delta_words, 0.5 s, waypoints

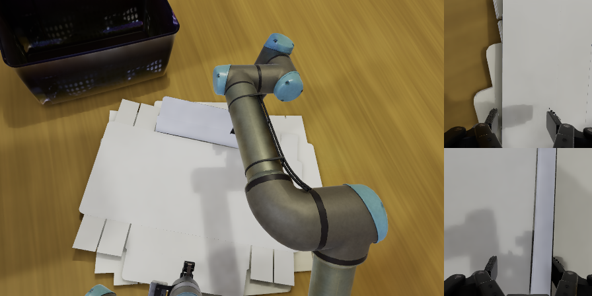R 201 971 580, -24 93 -29, 6 31 95, 67. L 68 1062 107, 4 95 32, 13 -32 94, 62. Camera 1114, 15 88 45, 99 -16 0

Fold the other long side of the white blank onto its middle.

R right 0 tipaway 0 close 1 L down 5 tipaway 1 close 1
